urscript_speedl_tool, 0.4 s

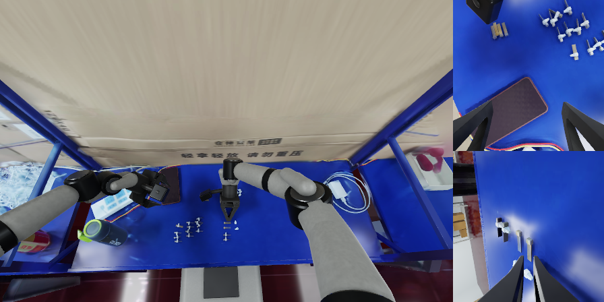R 18 783 169, -2 64 -77, -6 76 64, 9. L -213 675 224, 47 88 -2, -38 18 -91, 65. Camera 800, 1 86 51, 100 -1 0

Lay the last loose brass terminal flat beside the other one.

speedl(in_tool([-0.014, -0.033, -0.052, -0.30, 0.01, -0.01]), a=5) # right
rq_move(226) # right
speedl(in_tool([0.000, 0.000, 0.000, 0.00, 0.00, 0.00]), a=5) # left
rq_move(66) # left
